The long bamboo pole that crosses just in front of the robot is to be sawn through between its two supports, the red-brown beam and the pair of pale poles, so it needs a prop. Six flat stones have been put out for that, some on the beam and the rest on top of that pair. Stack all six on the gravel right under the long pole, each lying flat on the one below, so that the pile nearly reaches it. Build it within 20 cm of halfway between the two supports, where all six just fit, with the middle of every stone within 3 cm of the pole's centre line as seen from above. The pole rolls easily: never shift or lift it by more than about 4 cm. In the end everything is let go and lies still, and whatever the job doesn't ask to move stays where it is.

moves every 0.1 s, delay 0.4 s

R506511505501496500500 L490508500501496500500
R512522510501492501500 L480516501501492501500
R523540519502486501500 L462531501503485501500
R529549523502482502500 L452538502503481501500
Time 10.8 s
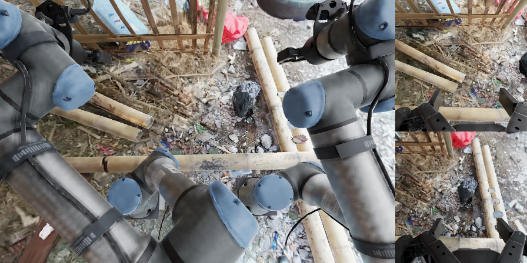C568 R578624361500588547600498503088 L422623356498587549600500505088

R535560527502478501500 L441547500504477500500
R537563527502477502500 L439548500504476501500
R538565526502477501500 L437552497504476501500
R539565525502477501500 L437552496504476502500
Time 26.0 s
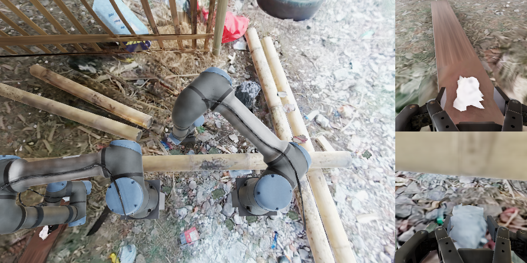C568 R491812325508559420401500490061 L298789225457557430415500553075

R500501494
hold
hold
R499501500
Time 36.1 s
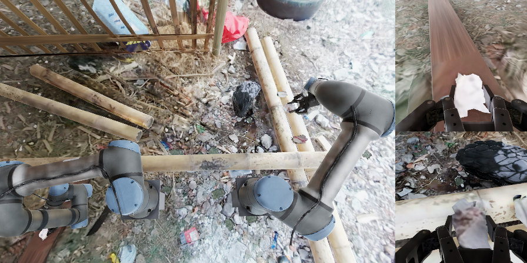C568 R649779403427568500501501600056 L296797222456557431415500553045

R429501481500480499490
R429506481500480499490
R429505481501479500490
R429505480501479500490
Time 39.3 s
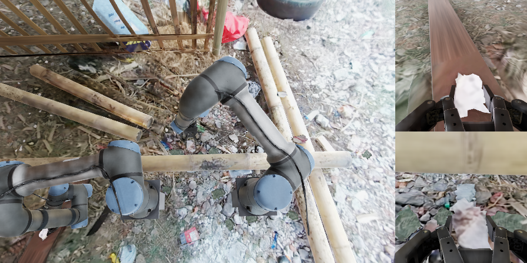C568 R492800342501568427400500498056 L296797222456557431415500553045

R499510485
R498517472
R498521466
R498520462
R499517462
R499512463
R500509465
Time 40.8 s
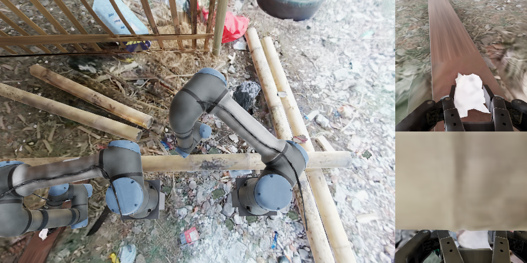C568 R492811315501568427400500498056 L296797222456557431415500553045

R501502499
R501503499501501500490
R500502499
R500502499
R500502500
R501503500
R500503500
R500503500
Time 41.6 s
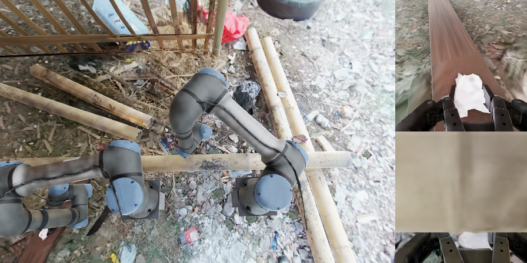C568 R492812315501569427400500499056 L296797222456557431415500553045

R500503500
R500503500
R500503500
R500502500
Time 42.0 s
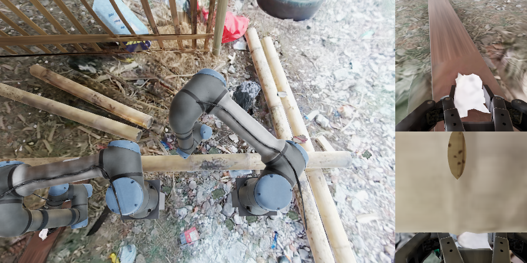C568 R492813315501568427400500499056 L296797222456557431415500553045

R500500500
hold
R500499500
R501498501
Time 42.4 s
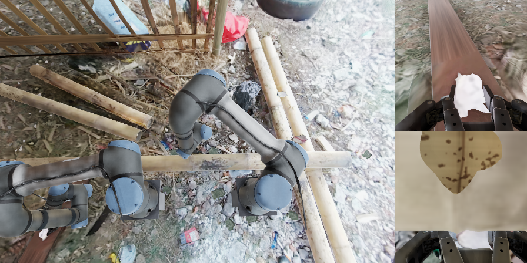C568 R492814315501568427400500499056 L296797222456557431415500553045

R501497501
R500498501
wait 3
R500499501500500500524
R500499501500500500524
R500499500500500500524
R499500500500500500520
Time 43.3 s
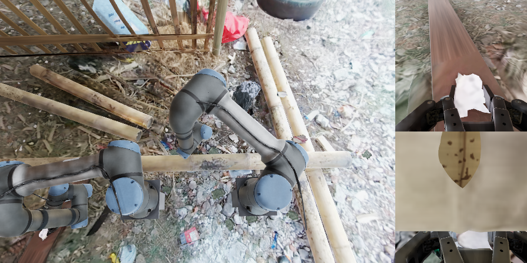C568 R492813315501568427400500499056 L296797222456557431415500553045

R500497511500500500507
R500494523
R501489542
R501486552
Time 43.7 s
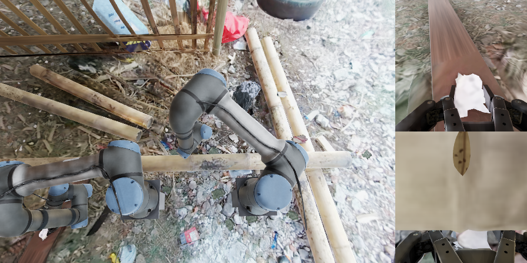C568 R492813315501568427400500499076 L296797222456557431415500553045

R501473557
R502462555
R514449547500497500500
R526444541499493500500
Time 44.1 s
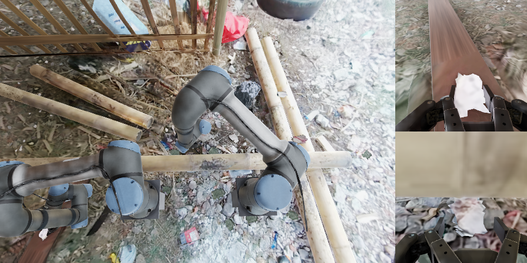C568 R492810325501568427400500499080 L296797222456557431415500553045

R545449536498488500500
R554457537498485500500
R564466537498483500500
R565468537498483500500
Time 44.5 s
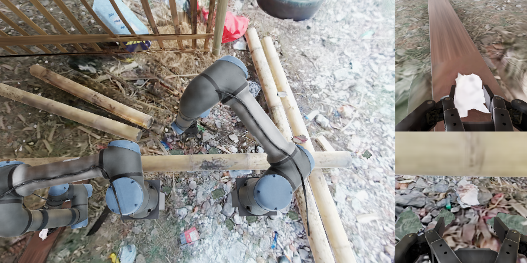C568 R494796343502568427400500497080 L296797222456557431415500553045

R567473538498483500500
R568476538498482500500
R569482539498482499500
R569485539498481499500
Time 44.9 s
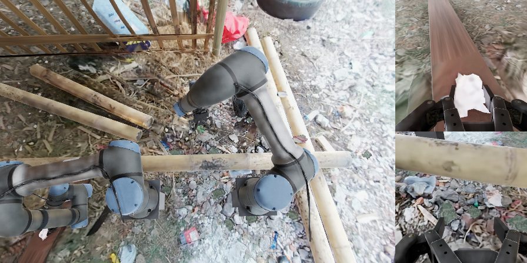C568 R514781357516566427402500478080 L296797222456557431415500553045

R570492540498482499500
R571497538497481499500
R572500539497482498500
R572499539497481498500
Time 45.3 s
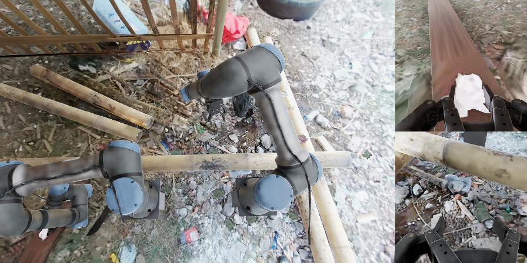C568 R538773372533564431410500457080 L296797222456557431415500553045

R572499539498481498495
R571498538498481498495
R571497539498481498492
R571496539498481498500
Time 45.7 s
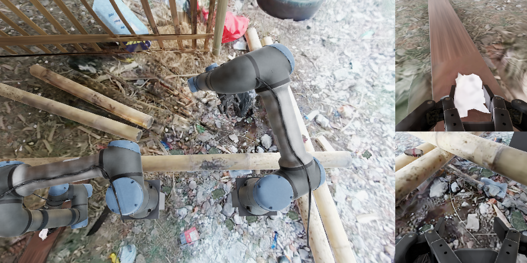C568 R563771387549562439422500437080 L296797222456557431415500553045

R571494539498481498500
R571492538498482498500
R570490539498482498500
R570489539499482498500
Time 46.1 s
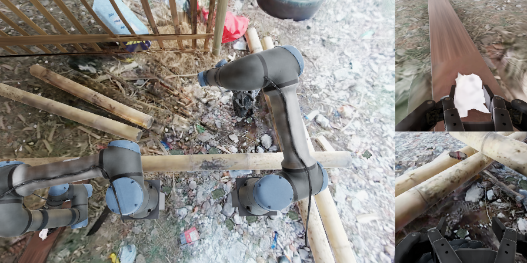C568 R588769403564559451440500420073 L296797222456557431415500553045

R569494538499482498500
R569499535499482498500
R559518526499486498500
R549532519499489498500
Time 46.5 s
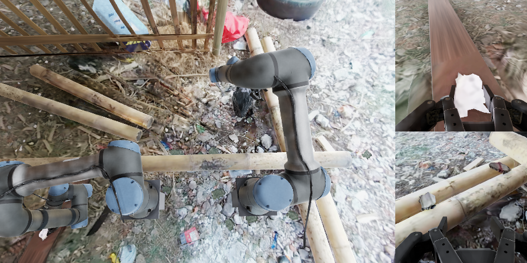C568 R613766418575557467460500408072 L296797222456557431415500553045

R529539508499495499500
R517533503
R506520499
R503510498
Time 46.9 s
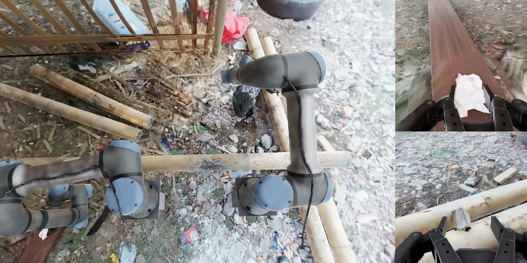C568 R635767431582555483479501402072 L296797222456557431415500553045

R501502499
R500502499
hold
R500502499
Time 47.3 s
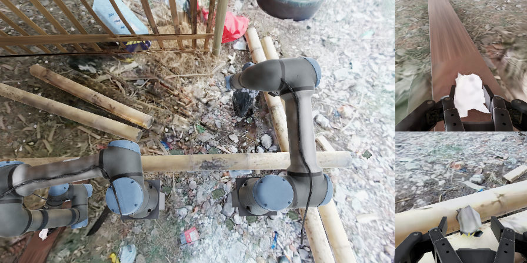C568 R641777433583554485482500402072 L296797222456557431415500553045

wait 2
L501489500
L501477500
L503454504
L504440507501499500490
L519438523503497498490
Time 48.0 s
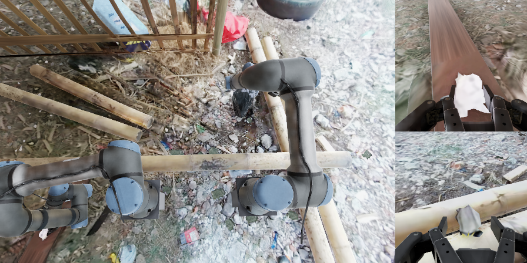C568 R642777433583554485482500402072 L296797222456557431415500553045

L531446536505496497490
L545464552506496496490
L548475556507495497490
L552484559507495496490
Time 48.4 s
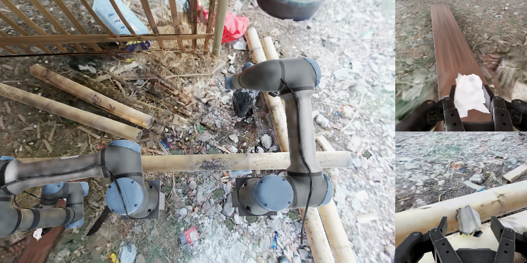C568 R642777433583554485482500402072 L298782224457558431415500553045

L552484558507494497490
L553485558506495497490
L554486557506494498490
L555487556505495498490
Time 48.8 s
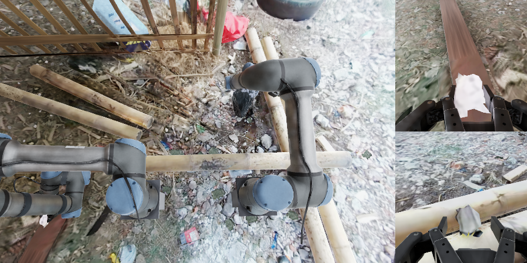C568 R642777433583554485482500402072 L313770242464566434412500548045

L556488555505495498490
L557490555504495498490
L559491554504494499490
L560493552503494500490
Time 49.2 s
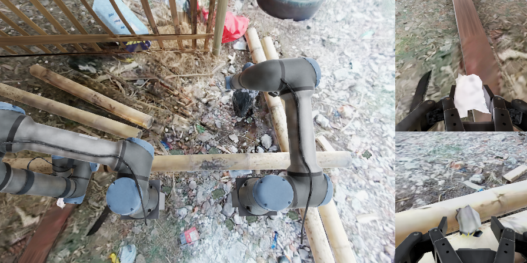C568 R642777433583554485482500402072 L332765264471572437409500542045

L562495550502495500490
L563497548501495500490
L565497546500495500490
L566497544500495501490
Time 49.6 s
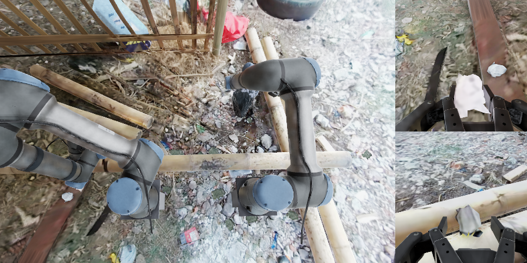C568 R642777433583554485482500402072 L352762284477576439407501536045

L566497544500495501490
L567497542501495501490
L568497541501494500490
L570497538500494500490
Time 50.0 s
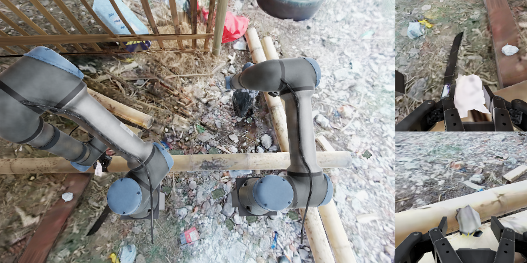C568 R642777433583554485482500402072 L375761302482577438404501529045

L570497538500494500490
L572500535499495501490
L572502534499495501490
L573508531497495501490
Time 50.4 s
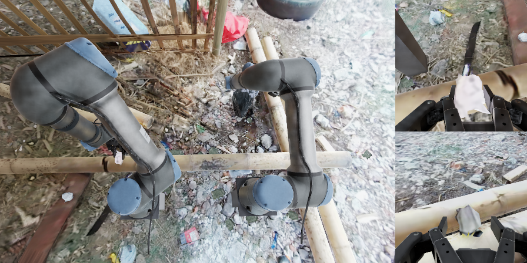C568 R642777433583554485482500402072 L399760318486577437403500523044

L573511530497494501490
L574517527495494501490
L573520526494494501490
L573524523492495501490
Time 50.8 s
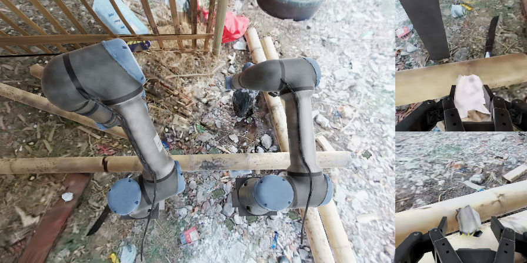C568 R642777433583554485482500402072 L425760331489575435401500516044

L572526522492495501490
L571529520491495501490
L571531519491494501490
L565538511492495501490
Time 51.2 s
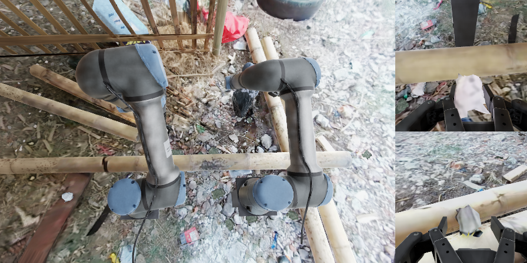C568 R642777433583554485482500402072 L451766342494571430400500509044

L559543503493495500490
L541549489495497500490
L528550480496497500490
L512542477
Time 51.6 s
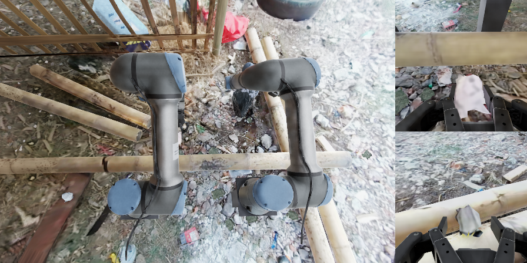C568 R642777433583554485482500402072 L476777350498563422400500502044

L505531482
L500515490
L500506495
hold
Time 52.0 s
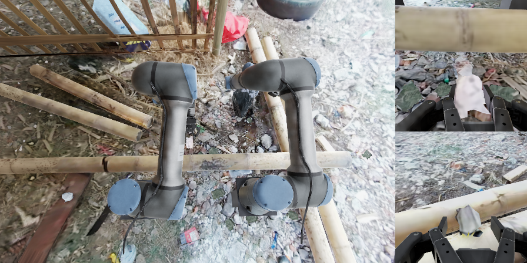C568 R642777433583554485482500402072 L491794347502557418400500498044

hold
hold
L501504489
L502509477
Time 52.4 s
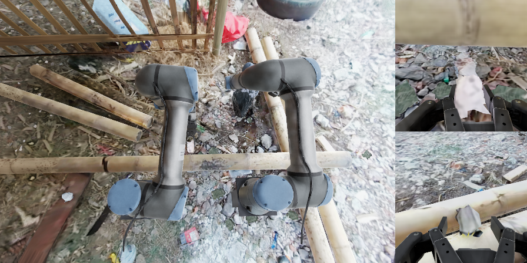C568 R642777433583554485482500402072 L492800343502557418400500498044

L502513461
L501515455500501500490
L500513453
L500511456
L500507463
L500506468
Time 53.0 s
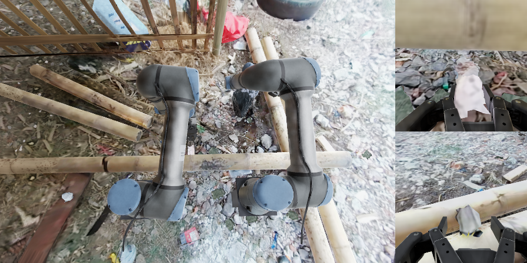C568 R642777433583554485482500402072 L492802336502557418400500498044

L500503483
L500502492
hold
hold
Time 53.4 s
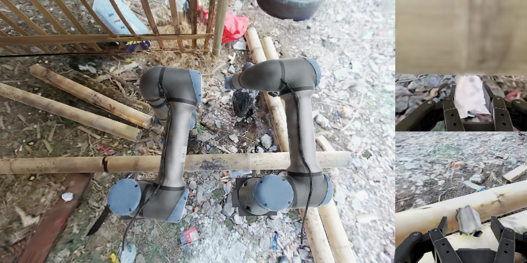C568 R642777433583554485482500402072 L493807319501557418400500498044

L500501501
L500502501
L500503501
L500502500
L500502500
L499502500
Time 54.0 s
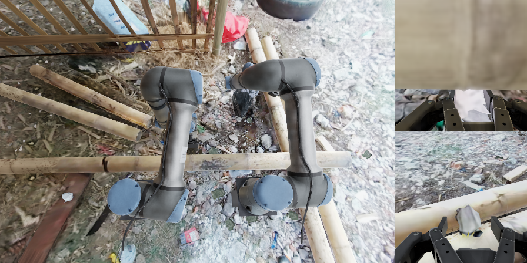C568 R642777433583554485482500402072 L493807316501557418400500498044

L499503500
L500503501
L500503501
L500500500
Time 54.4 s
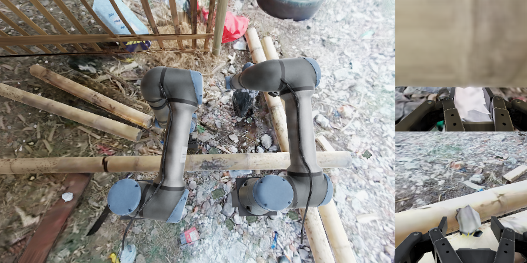C568 R642777433583554485482500402072 L493808316501557418400500498044

hold
L500499500
L500498500
L500497501
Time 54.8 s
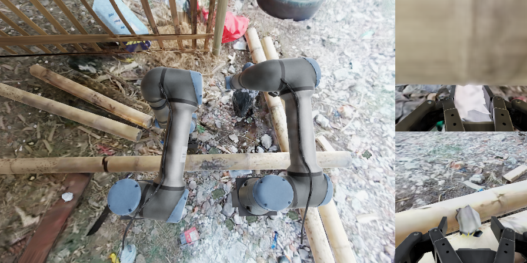C568 R642777433583554485482500402072 L493809316501557418400500498044

L500497501
L500498501
hold
hold
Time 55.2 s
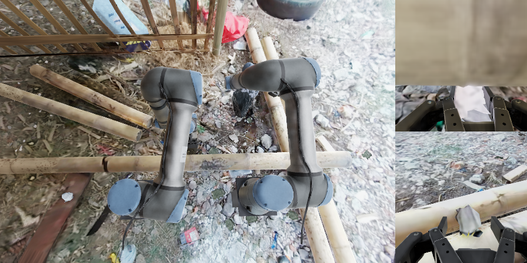C568 R642777433583554485482500402072 L493809316501557418400500498044

hold
R503502499
R506505498
R509508498500499500500
R509508498
R509507498
R509508497500499500500
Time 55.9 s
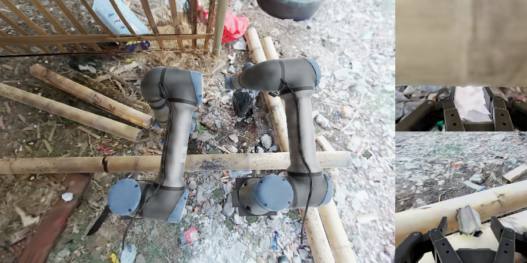C568 R642778433583554485482500402072 L493808316501557418400500498044

R508507498
R507506498
R504503498499500500460
R502501499500500500460
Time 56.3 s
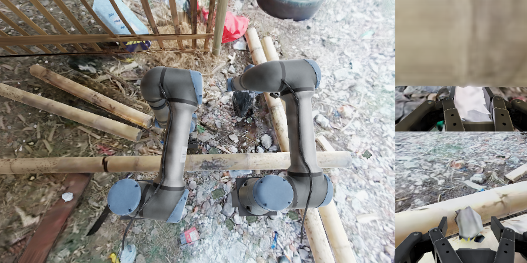C568 R645780432583554486483500401072 L493808316501557418400500498044

R500500500500500500460
R500500500500500500460
R500499500500500500460
R500499500500500500460
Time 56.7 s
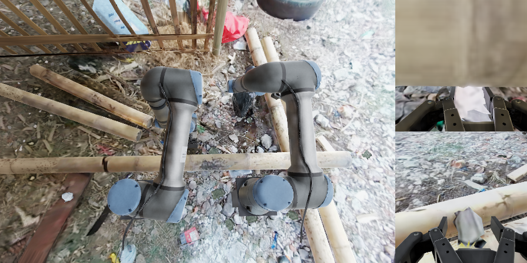C568 R647782431583554487484500401065 L493808316501557418400500498044

R500500500500500500460
hold
hold
hold
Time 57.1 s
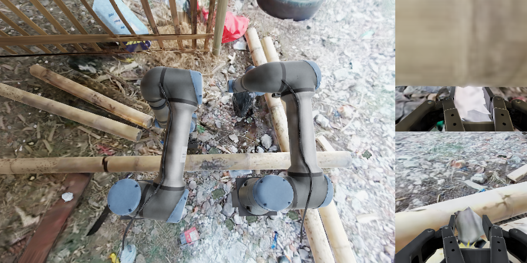C568 R647782431583554487484500401047 L493808316501557418400500498044

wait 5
L500500500500500500524
L500500500500500500524
L500500500500500500524
L500500500500500500518
L500498511500500500505
L500495522
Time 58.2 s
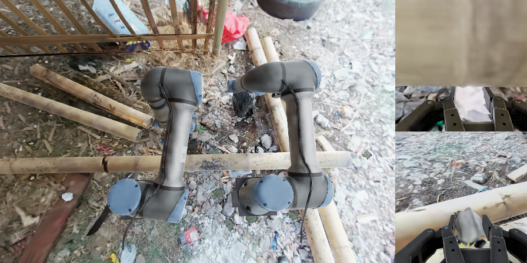C568 R647782431583554487484500401047 L493808316501557418400500498047

L501490541
L501486550
R500487500 L501474556
R500475500 L501463554
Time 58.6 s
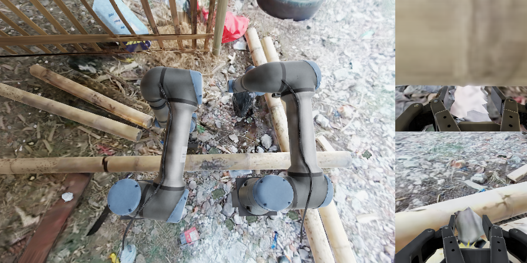C568 R647782431583554487484500401047 L493808318501557418400500498068

R489456498500502500490 L487449539500498500500
R477447497500504500490 L473443526500495500500
R451459493501509500490 L451448507499492500500
R434479490501513500490 L441458501499490500500
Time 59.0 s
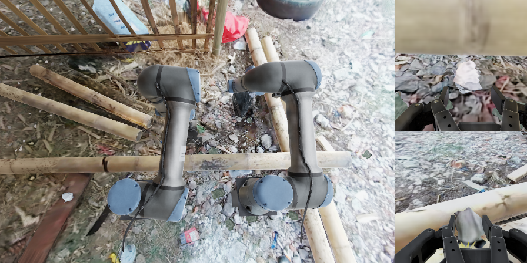C568 R647780431583554486484500401047 L493801335501557418400500498068

R421500487501516500490 L431467493499489500500
R421504488500516500490 L429470493500488500500
R421508486500515500490 L428474491500488500500
R422509483500515500490 L428476491500488500500
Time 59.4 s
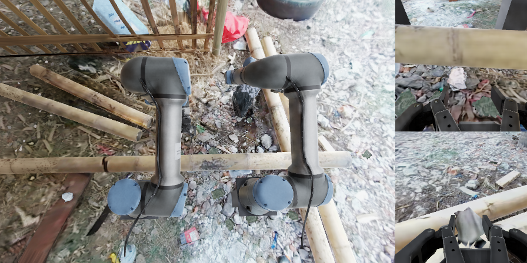C568 R636765429582554480477499403047 L481782343507557418400500492068

R422509481500515500490 L427479489499488500500
R422509480500516500490 L426481488499488500500
R422508476500516500490 L425487486499488500500
R423507474500516500490 L426491485500489499500
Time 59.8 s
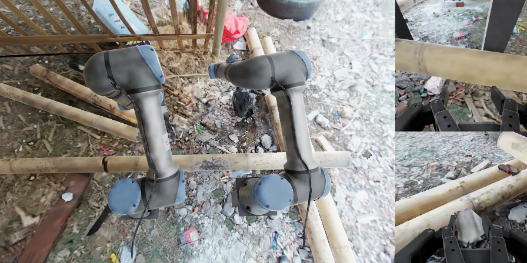C568 R608767423576555465458500409047 L456771339519556419403500477068

R425506470500516500490 L426498482499489499500
R426505469500516499490 L426501480499489499500
R427504465500517499490 L426503478499488500500
R427503464500517500490 L427503477500488500500
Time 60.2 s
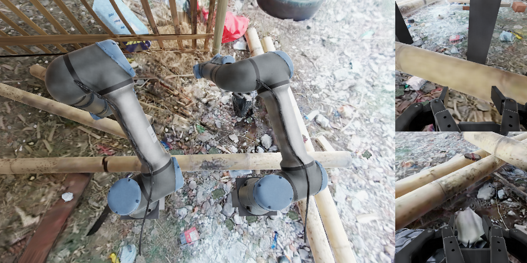C568 R580769415568555451441500419047 L429765334531555422407500463068

R429503461500517500490 L427503475499488500500
R430502459500516500490 L427503473499489500500
R431503457500517500490 L429503471499489499507
R432506456500517500490 L430503470500489499507
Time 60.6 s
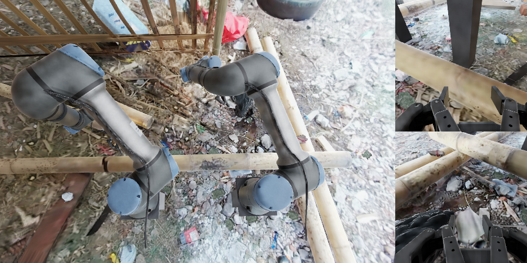C568 R553771402556555438426500433046 L403765326542554427413500450068

R434512454500518500490 L430505468500489499509
R437515453500517500490 L431506466499489500500
R439519451500518500490 L432508464499489500500
R441522450500517500490 L434509463499488499500
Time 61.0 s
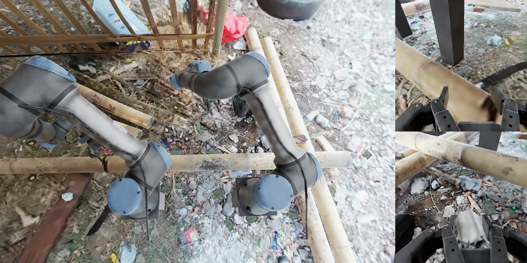C568 R528772386542554427413500450046 L377766315552554434421500438071

R448528450500516500490 L435511461500488499500
R454533450500514500490 L436512460500489499500
R468539452500511500490 L436514458500489499500
R477542455500507500490 L437515457499489499500
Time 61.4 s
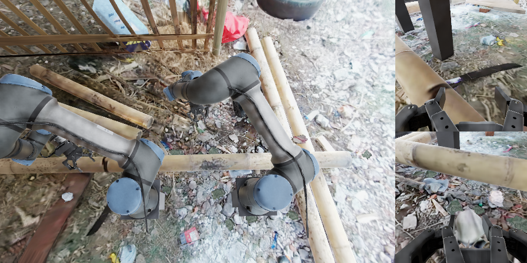C568 R506778368525554420404500471046 L352767302561553441431499428077

R491536466500504500490 L442521458499489499500
R497529475 L446527459499490500500
R501515488 L462539467500492500500
R501508494 L475547473500494500500
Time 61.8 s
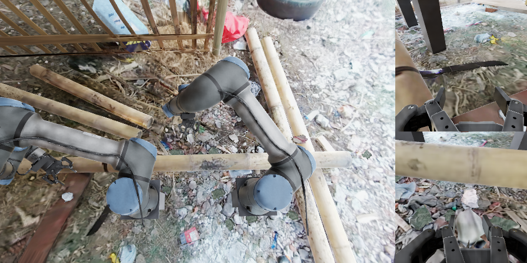C568 R491790351511555417401500487046 L329771287569552450442500419077

L494544484500497499500
L499536491
L503519497
L501509499
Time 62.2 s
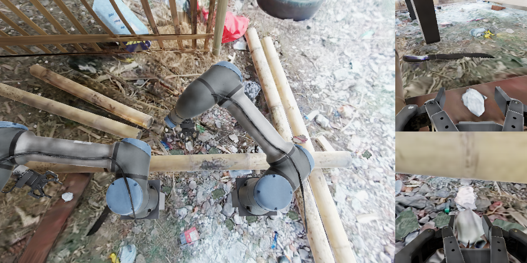C568 R490799343509555417401500489046 L312782272575552459452500412077

hold
hold
hold
hold
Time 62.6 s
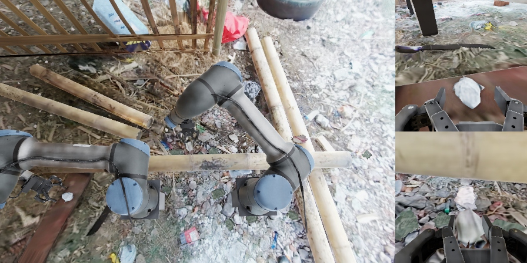C568 R490799343509555417401500489046 L311793269576551460453500412077

R500501488
R500503476500500499490
R499505461
R498505456
R499505454
R500505458
R500504466
